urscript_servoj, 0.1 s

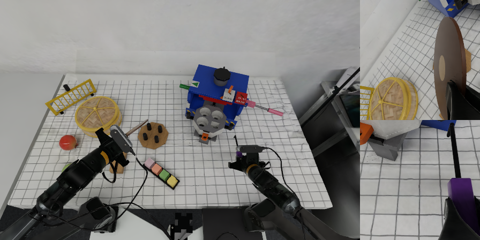R joints 28 46 -18 -33 32 49, 213 -258 128, 66 3 -75, 4 -100 -1, 22. L joints -44 41 -48 28 51 10, 219 206 297, 79 -25 -57, -59 -58 -56, 4. Camera -104 22 910, 55 -2 -84, 0 -100 2
servoj([0.4965, 0.8063, -0.3201, -0.5730, 0.5557, 0.8527]) # right
rq_move(200) # right
servoj([-0.7630, 0.7098, -0.8301, 0.4854, 0.8962, 0.1726]) # left
rq_move(245) # left

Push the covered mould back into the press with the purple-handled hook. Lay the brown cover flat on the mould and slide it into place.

servoj([0.8896, 0.7946, -0.3753, -0.7243, 0.8315, 1.2083]) # right
rq_move(255) # right
servoj([-0.7486, 0.8201, -0.7495, 0.5807, 0.5550, 0.3790]) # left
rq_move(255) # left
